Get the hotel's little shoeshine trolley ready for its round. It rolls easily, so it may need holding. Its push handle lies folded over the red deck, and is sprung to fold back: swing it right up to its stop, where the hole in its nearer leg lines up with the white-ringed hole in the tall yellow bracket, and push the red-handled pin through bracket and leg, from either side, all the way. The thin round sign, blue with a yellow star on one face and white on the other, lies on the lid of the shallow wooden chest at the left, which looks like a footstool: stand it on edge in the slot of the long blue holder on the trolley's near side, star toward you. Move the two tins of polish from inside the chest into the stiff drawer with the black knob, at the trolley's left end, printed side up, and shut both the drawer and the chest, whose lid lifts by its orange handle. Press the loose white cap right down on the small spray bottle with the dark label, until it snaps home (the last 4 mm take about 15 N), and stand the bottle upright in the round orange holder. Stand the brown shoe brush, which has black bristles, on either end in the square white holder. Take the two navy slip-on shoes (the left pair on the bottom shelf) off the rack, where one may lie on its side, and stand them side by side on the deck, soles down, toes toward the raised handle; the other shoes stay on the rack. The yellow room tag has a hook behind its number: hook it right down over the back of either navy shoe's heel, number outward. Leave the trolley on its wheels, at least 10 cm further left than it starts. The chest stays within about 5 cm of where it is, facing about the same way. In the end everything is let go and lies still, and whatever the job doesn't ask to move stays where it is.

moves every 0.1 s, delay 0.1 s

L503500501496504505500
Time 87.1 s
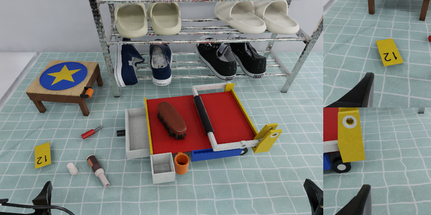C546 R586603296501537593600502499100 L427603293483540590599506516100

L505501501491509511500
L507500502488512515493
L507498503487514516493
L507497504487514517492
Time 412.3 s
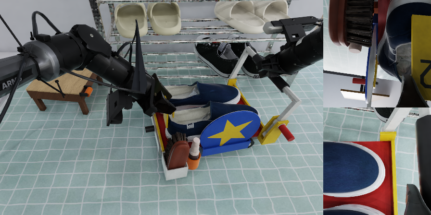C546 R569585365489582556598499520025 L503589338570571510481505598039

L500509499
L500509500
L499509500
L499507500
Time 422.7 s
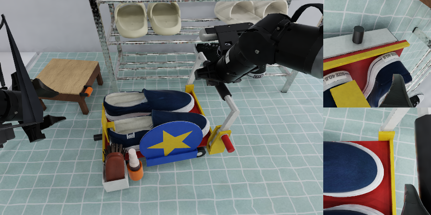C546 R532585357489583555598499520048 L437586334526573563465446577056

R500499501501499501511 L499497501
R501499501 L499497502
R502499502 L500497501
R502499501 L500497501
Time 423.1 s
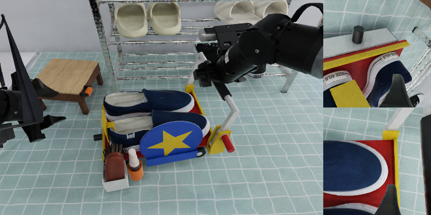C546 R531585357488582555598500521059 L437586334526573563465446576056

R502499501 L500497501
R502499501 L499498502
R503499501 L499498502
R502499501 L500498501
R502499501 L500498501
R502499501 L500498502
R502499501 L499498501
R502499501 L499498501
R502499501 L499498501
R503500501 L500498501
R502499500 L500498501
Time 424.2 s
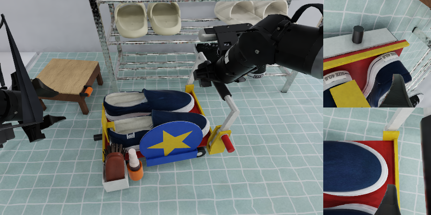C546 R532585357488582556598500521059 L437586334526573563465446576056

L500498501
L500498501
L499498501
R502490494 L499498501
R503482488 L500498501
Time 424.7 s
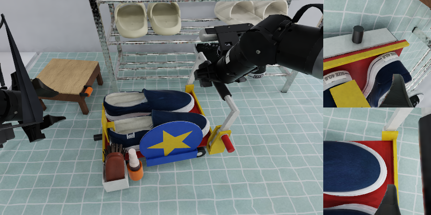C546 R532584357488582556598500521059 L437586334526573564465446576056

R505474481 L500498501
R505471476 L500498501
R504468473 L499498501
R503465473 L499498501
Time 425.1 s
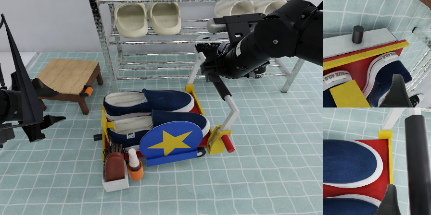C546 R534575351488581557598500521059 L437586334526573564465446576056

R502471478
R502478482
R500488489
R499494493
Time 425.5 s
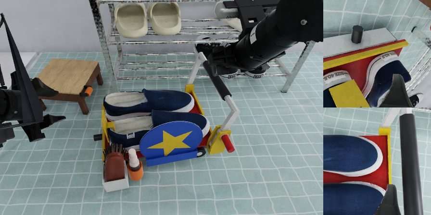C546 R535567346488581557598500521059 L437586334525573564465445576056

R498497496
R498497497
R498497497
R498497497
R498497497
R498497497
R498497497
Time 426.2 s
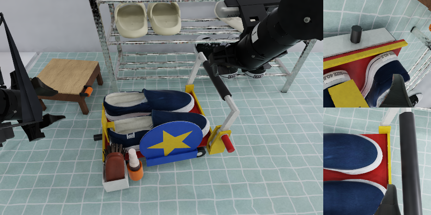C546 R535567345488582557598500521059 L437586334525573564465445576056

R499498498
hold
hold
hold
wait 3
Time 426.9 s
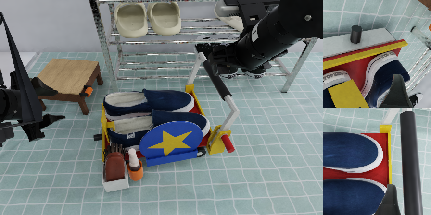C546 R535567345488582556598500521059 L437586334525573564465445576056

hold
hold
hold
hold
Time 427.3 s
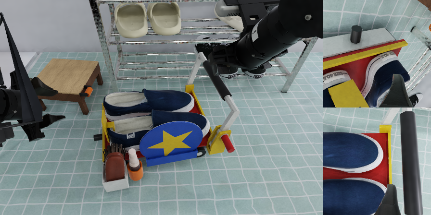C546 R535567345488582556598500521059 L437586334525573564465445576056

hold
hold
hold
hold
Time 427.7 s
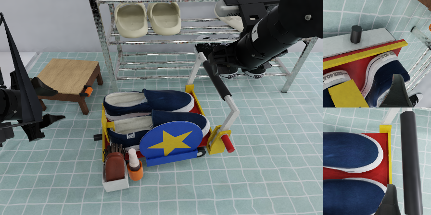C546 R535567345488582556598500521059 L437586334525573564465445576056

done
